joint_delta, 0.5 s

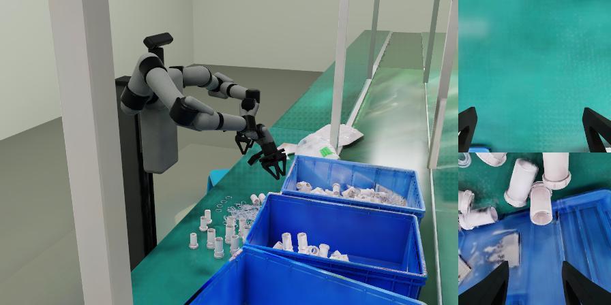R joints -59 26 -74 -94 -59 -4 -69, 504 -16 119, 45 -12 -89, 27 96 1, 43. L joints -4 73 -7 -142 -25 -49 -92, 309 176 140, 1 -1 -100, -1 100 -1, 89. Camera 894 -1727 848, -31 89 -34, 94 33 0

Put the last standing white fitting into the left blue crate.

R524478496540477489524501
